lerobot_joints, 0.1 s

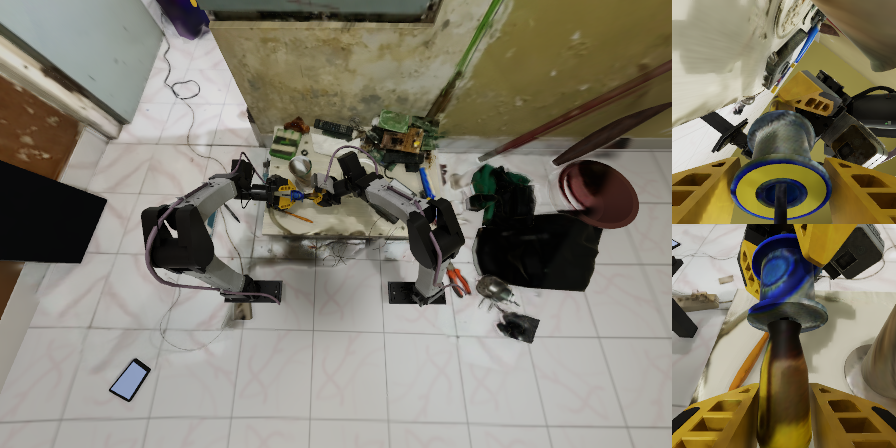R joints 33 120 83 -14 -51 -42, 343 73 291, -10 87 -49, 99 10 -3, 27. L joints 1 109 66 -42 75 -41, 341 156 315, 5 -97 -26, 58 -18 79, 49. Camera 64 -6 943, 26 0 -97, 1 -100 0
{"right_j1.pos": 33.4, "right_j2.pos": 120.1, "right_j3.pos": 83.2, "right_j4.pos": -14.5, "right_j5.pos": -50.7, "right_j6.pos": -42.4, "right_grip.pos": 28, "left_j1.pos": 0.9, "left_j2.pos": 108.7, "left_j3.pos": 66.0, "left_j4.pos": -41.8, "left_j5.pos": 75.3, "left_j6.pos": -40.5, "left_grip.pos": 52}

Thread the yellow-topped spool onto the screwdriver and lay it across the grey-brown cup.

{"right_j1.pos": 33.3, "right_j2.pos": 120.1, "right_j3.pos": 83.1, "right_j4.pos": -14.3, "right_j5.pos": -50.5, "right_j6.pos": -42.1, "right_grip.pos": 0, "left_j1.pos": 0.9, "left_j2.pos": 108.7, "left_j3.pos": 66.0, "left_j4.pos": -41.8, "left_j5.pos": 75.3, "left_j6.pos": -40.6, "left_grip.pos": 8}
